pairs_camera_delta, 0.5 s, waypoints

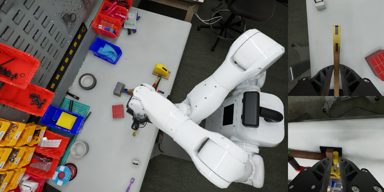R 88 65 916, -35 -5 94, -41 91 -11, 9. L -24 143 844, -5 46 89, -92 -37 15, 11. Camera 966, 0 -27 -96

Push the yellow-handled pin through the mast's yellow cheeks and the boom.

R: position x=-8 y=-4 z=+1 rotation rx=+0.0 ry=+0.0 rz=+0.2 grip=-9 | L: position x=+0 y=+0 z=+0 grip=-11
